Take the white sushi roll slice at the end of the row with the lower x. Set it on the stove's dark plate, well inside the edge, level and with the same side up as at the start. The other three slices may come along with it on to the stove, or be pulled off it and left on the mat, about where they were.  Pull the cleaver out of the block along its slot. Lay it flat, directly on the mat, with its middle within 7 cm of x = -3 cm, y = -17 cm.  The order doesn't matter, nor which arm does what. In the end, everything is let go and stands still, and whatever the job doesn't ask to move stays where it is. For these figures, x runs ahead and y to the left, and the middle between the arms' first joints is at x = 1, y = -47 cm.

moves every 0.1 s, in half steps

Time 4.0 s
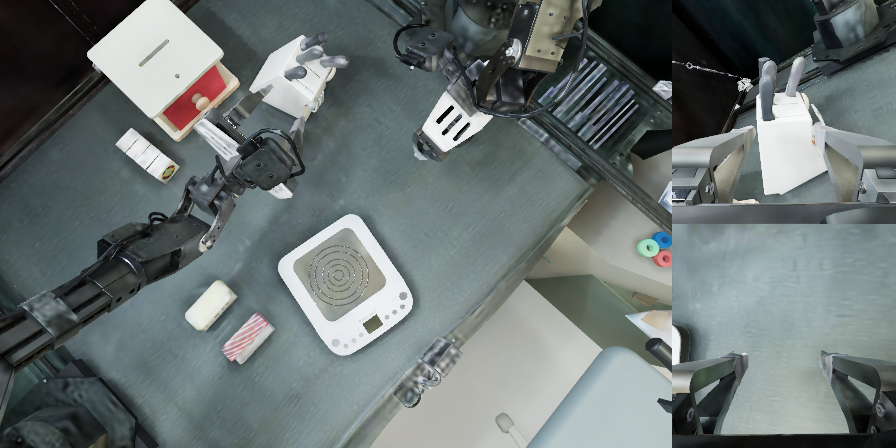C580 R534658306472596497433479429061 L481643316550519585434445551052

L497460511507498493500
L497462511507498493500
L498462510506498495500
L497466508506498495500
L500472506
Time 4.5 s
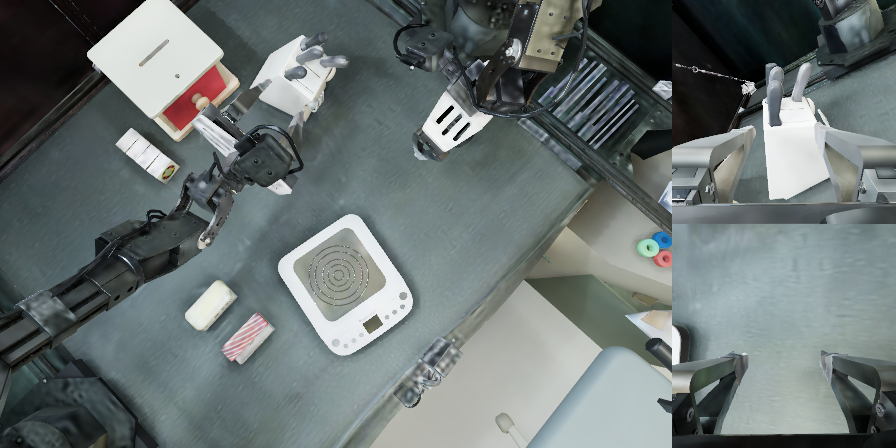C580 R534658306472596497433479429061 L481641317550517585433445550052

L498480504
L499488501
L500494500
hold
hold
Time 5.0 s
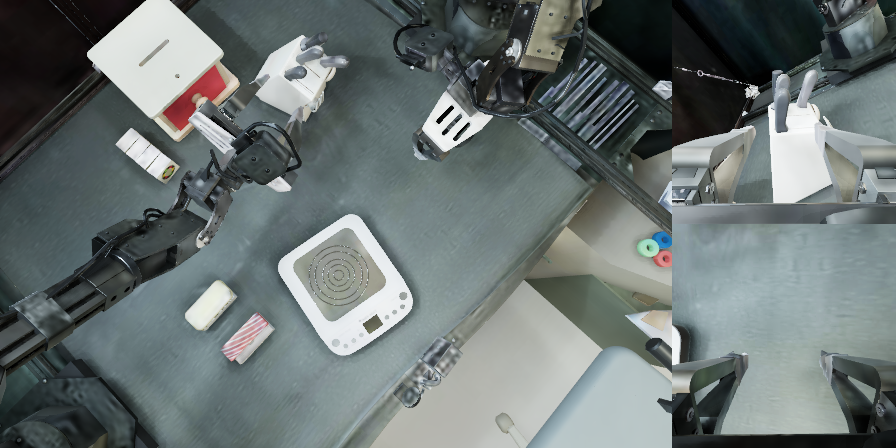C580 R534658306472596497433479429061 L481639317550515586432445549052

hold
L508502514
L513504526500498500500
L513514529
L512524524
L509524522496498504500
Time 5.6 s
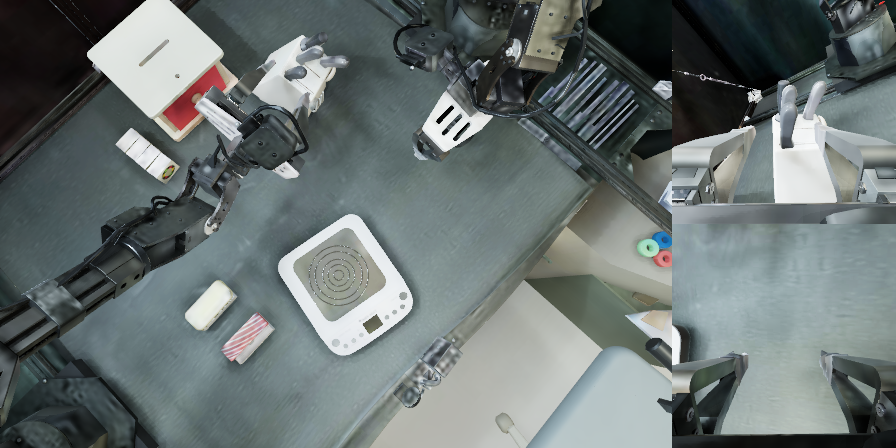C580 R534658306472596497433479429061 L483637322549513586430446548052

L508522520
L508522517
L506522516
L508520514
L506520516
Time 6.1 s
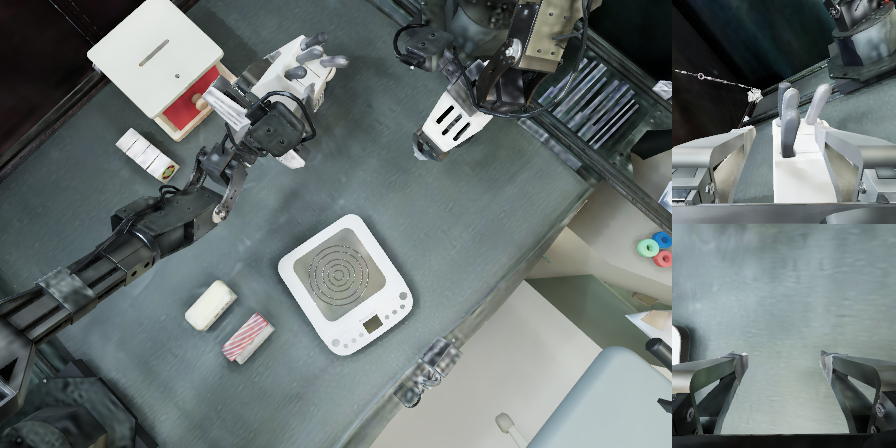C580 R534658306472596497433479429061 L485638326548514587430447547052

L504522510
L501518504
L500518503
L501520499
L500518500
L500518500
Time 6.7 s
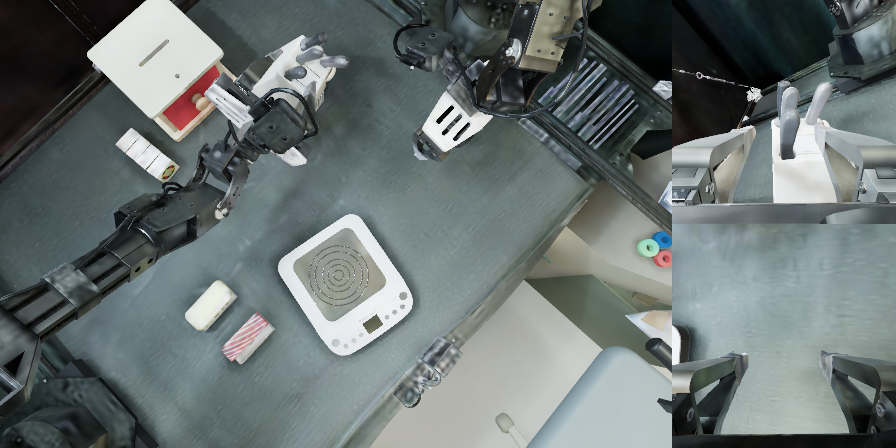C580 R534658306472596497433479429061 L485639327548515587430446548052

L500514500
L500508500
L500504500
hold
hold
hold
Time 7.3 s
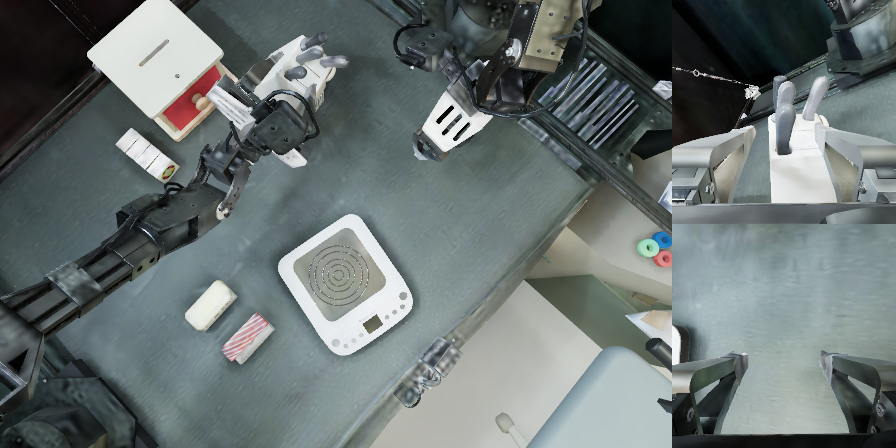C580 R534658306472596497433479429061 L485640327548516586431446548052

L500500500500500500460
L500500500500500500460
L500500500500500500462
L500500500501500501481
L501500499500500500488
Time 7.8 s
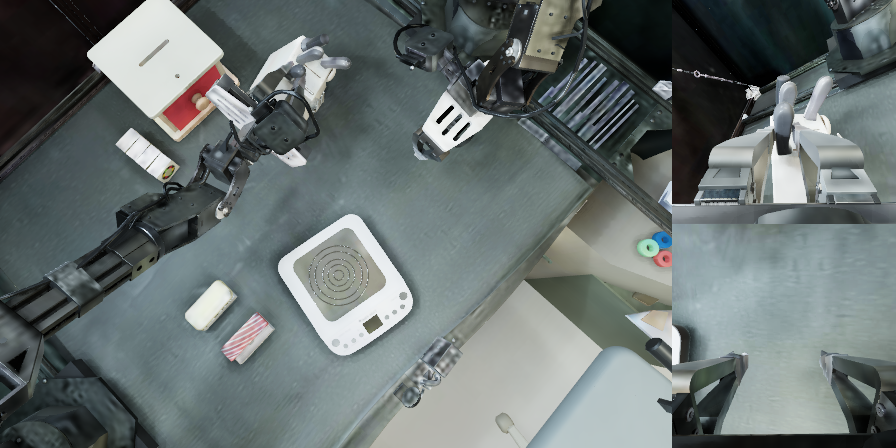C580 R534658306472596497433479429061 L485640327548516586432445548013

L501502499500500500488
L501502499500500500488
L509490495
L515478489
L522456485
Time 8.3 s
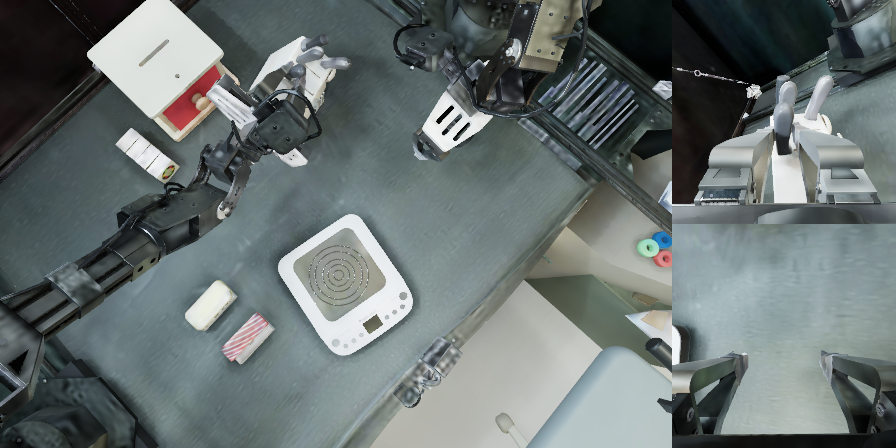C580 R534658306472596497433479429061 L485640327547517587432445548013

L532438479
L541418473
L544406470503502494490
L544404470503502494490
L542406472
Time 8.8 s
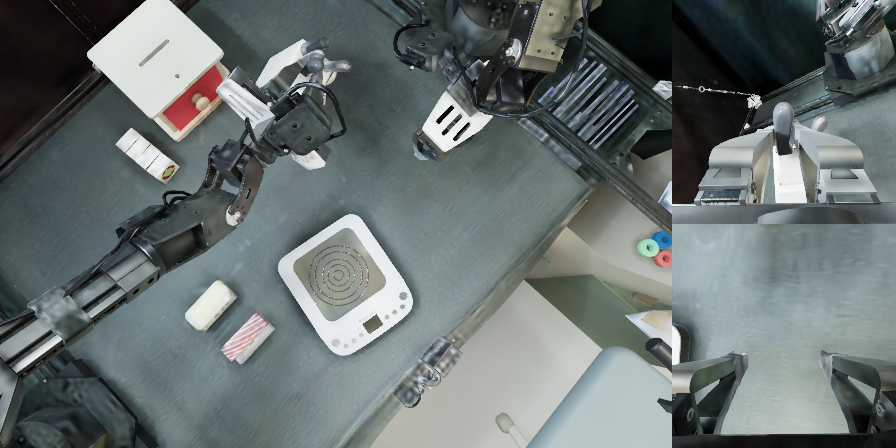C580 R534658306472596497433479429061 L492628322547517587432444548013

L529430481
L516454488
L506472495
L504474496
L503476497
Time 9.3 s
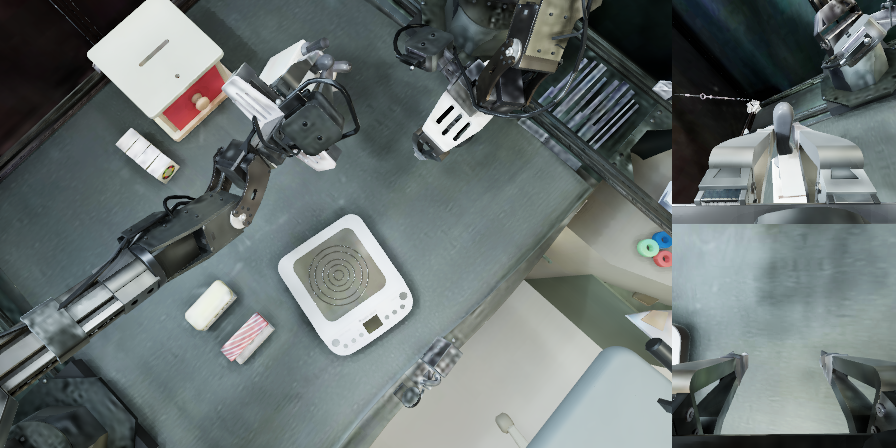C580 R534658306472596497433479429061 L495623320547517587431446548013

L501474499
L501480499
L501488499
L501494499
hold
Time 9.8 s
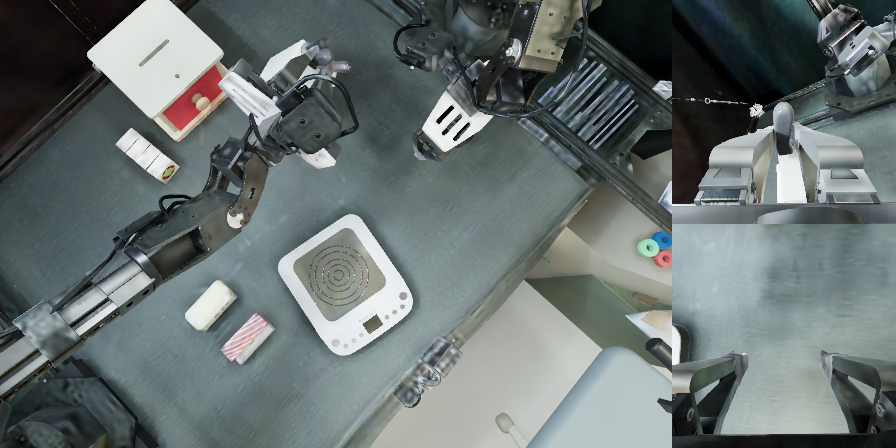C580 R534658306472596497433479429061 L495621320547516587431446547013

hold
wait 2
L493502471494506505490
L484504441488514511490
L481510438487514512490
L478524433485516516490
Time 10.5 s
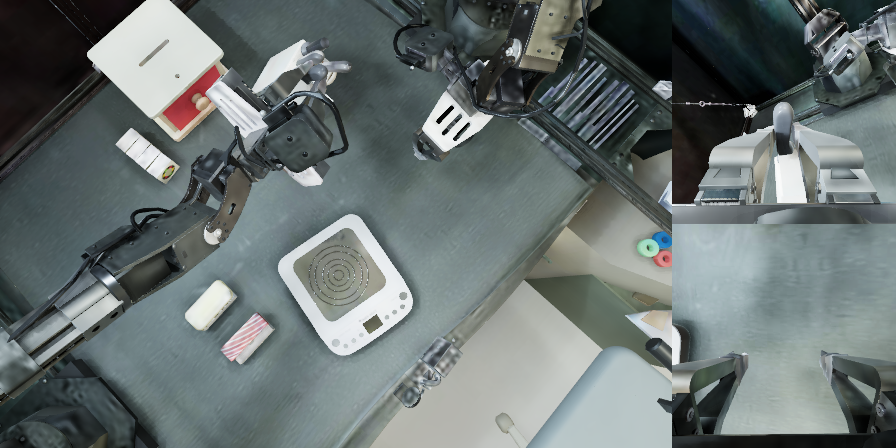C580 R534658306472596497433479429061 L493618312552521583437444554013

L474534425482516516490
L472534417479518519490
L482530443485512514490
L481534444485512514490
L476542433484514518490
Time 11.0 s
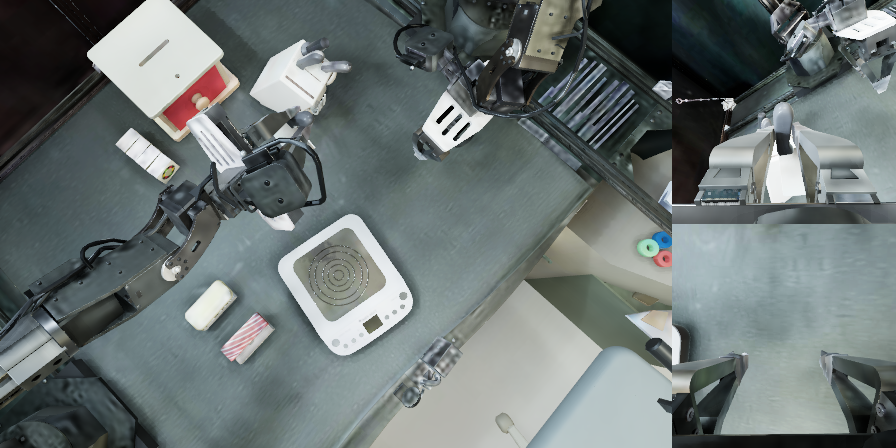C580 R534658306472596497433479429061 L489620299558534574450444566013

L473544418481516521490
L480538440484510515490
L480542440485512516490
L476546433482512519490
L472552420479516522490
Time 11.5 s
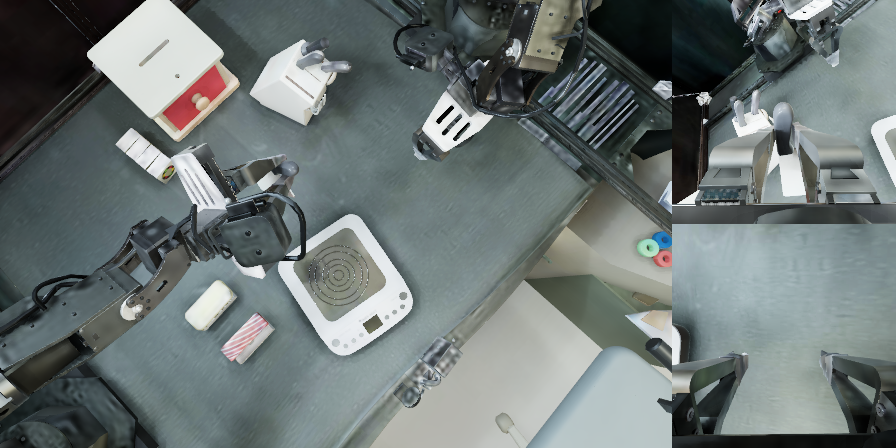C580 R534658306472596497433479429061 L484624285561547564464445575013

L480544440484510518490
L478546441485510519490
L473550432486514524490
L468556421483516526490
L478548444485510519490
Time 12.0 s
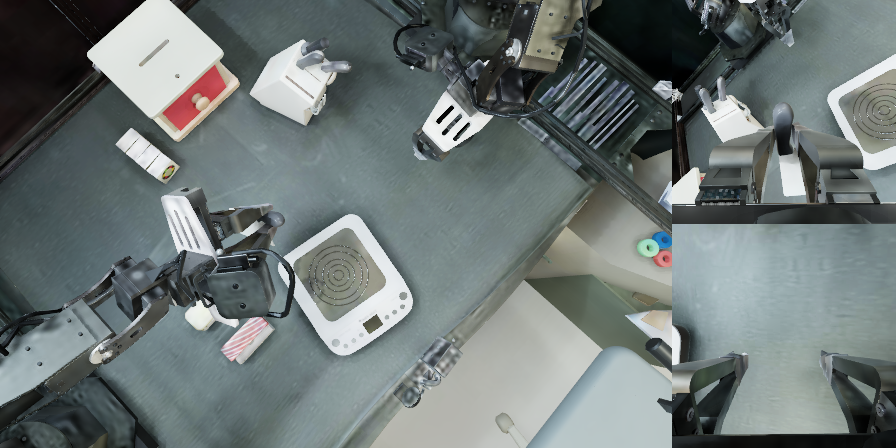C580 R534658306472596497433479429061 L480628271560559554479447582013

L477550445486510521490
L470554435484512523490
L467556424482516528490
L466558422483516529490
L465560421485518531490
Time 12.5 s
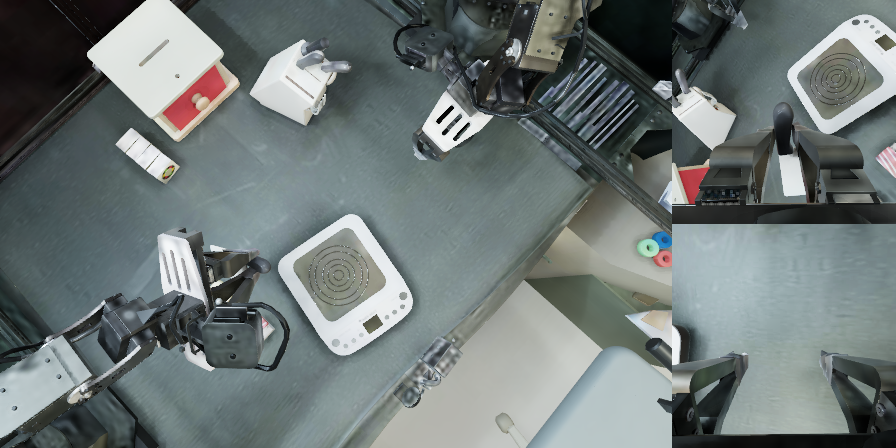C580 R534658306472596497433479429061 L474633257555572543496451587013

L466558425483516529490
L463560428485514531490
L462560426486516535490
L467556435488514531490
L464558435487516533490
